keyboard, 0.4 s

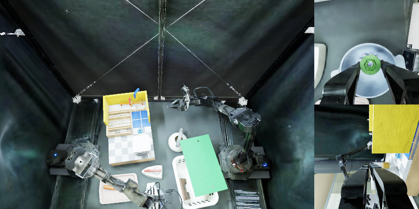R 74 1025 496, -99 -1 -15, -2 100 2, 0. L 7 1158 6, 36 93 1, 8 -2 -100, 32. Camera 1244, 0 90 44, 100 0 0

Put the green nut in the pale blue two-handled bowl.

L> f32 s1 x32
